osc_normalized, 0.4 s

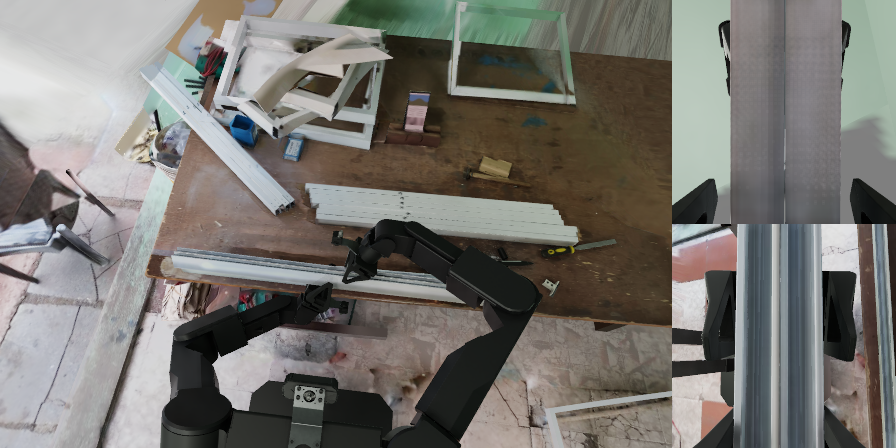R 403 -50 271, -36 50 -79, 90 -2 -43, 38. L 397 -5 259, 38 -42 82, 90 -2 -43, 68. Camera 43 -39 1297, 44 3 -90, 10 -99 2

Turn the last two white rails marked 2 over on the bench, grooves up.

[0.016, 0.001, -0.002, -0.005, -0.008, -0.004, 1.00, -0.052, 0.049, -0.099, 0.000, -0.005, -0.005, -0.38]
